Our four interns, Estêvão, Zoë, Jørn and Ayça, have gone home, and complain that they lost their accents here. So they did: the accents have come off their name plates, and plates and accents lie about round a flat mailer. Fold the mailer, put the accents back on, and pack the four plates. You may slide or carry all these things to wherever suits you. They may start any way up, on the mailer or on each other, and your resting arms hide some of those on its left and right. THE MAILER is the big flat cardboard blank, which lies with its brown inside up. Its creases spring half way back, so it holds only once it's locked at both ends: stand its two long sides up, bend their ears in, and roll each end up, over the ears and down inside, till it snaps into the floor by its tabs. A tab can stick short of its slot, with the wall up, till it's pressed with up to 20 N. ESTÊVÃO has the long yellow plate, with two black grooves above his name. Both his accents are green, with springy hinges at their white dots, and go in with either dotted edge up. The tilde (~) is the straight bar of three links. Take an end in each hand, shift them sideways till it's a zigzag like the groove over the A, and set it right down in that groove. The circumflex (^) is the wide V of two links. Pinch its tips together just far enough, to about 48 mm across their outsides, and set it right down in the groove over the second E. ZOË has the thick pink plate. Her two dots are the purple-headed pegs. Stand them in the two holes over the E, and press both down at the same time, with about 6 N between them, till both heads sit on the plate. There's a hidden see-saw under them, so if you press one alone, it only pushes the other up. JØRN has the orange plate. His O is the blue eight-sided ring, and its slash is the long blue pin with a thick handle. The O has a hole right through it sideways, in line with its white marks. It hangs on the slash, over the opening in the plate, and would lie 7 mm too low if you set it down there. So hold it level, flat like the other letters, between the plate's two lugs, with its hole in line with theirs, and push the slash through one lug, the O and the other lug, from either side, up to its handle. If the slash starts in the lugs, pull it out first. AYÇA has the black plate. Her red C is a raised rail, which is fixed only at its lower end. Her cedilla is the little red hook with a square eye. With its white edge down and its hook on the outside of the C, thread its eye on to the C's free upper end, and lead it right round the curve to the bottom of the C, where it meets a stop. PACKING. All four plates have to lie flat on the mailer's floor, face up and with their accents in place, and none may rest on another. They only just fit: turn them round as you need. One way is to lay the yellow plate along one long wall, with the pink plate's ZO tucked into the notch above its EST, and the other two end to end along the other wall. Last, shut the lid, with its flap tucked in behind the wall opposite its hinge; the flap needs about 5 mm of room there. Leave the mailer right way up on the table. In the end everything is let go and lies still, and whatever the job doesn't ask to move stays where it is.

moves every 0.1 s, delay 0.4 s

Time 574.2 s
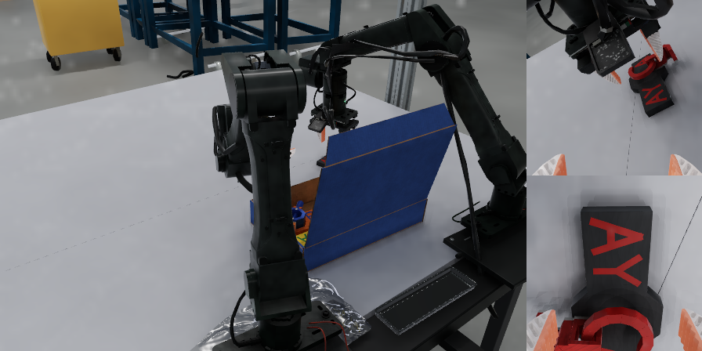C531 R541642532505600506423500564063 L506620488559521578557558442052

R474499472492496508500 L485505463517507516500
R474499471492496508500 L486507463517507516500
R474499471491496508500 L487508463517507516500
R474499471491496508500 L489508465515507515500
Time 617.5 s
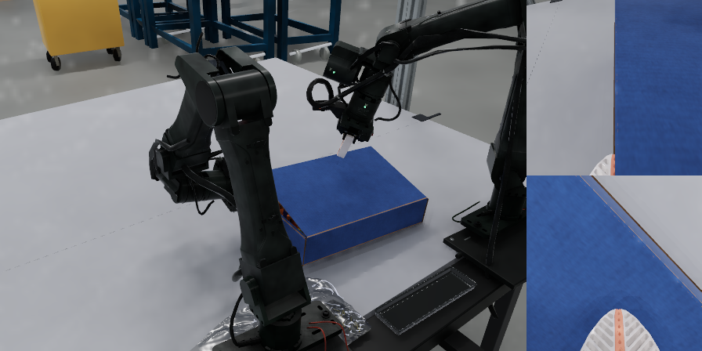C531 R537621477469595503521504598000 L496628462581525553550516415003

R499499502 L502506495492499496498
R499499502 L502506495492499497498
R499499502 L502506495492499497498
R499499502 L502506495492499496498
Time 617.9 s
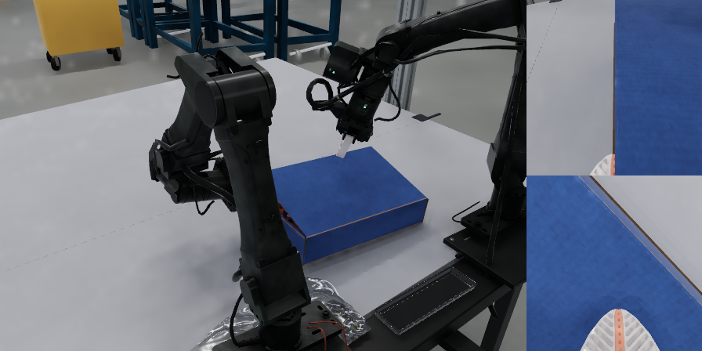C531 R537621477469595503521504598000 L496629462581525553550516415002

R499499502 L502506495492499496498
R499499502 L502506495492499497498
L502506495492499497498
L502506495492499496498
L502506495492498497498
L502506495492498497498
L502506494491499496498
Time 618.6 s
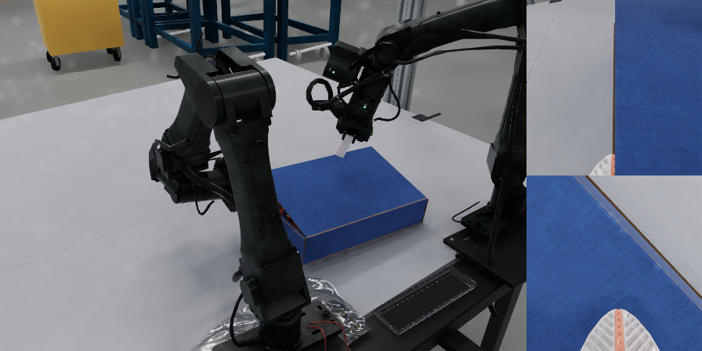C531 R537621477469595504521503598000 L496629462581524553550516415002

L502506493491499496498
L502506494493499497498
L501507494493499497498
R500501500 L501508494492498496498
R500502501 L501509495491498496498
